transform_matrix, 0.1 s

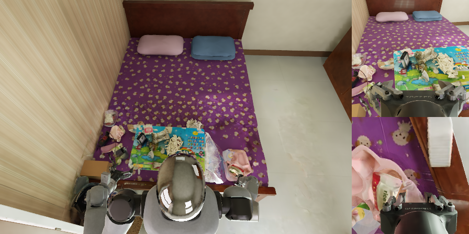R 352 -453 25, 36 12 -92, -86 43 -28, 42. L 294 337 511, 77 -22 -60, -25 -97 4, 102. Camera -157 3 1712, 56 2 -83, 0 -100 -2
right matrix: -0.360 -0.859 0.364 0.352 -0.896 0.427 0.120 -0.453 -0.258 -0.283 -0.924 0.025; gripper: 0.042
left matrix: 0.585 -0.250 0.771 0.294 -0.121 -0.967 -0.222 0.337 0.802 0.037 -0.596 0.511; gripper: 0.102

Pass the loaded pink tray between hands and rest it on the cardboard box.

right matrix: -0.502 -0.774 0.386 0.352 -0.822 0.566 0.066 -0.432 -0.269 -0.284 -0.920 0.025; gripper: 0.000
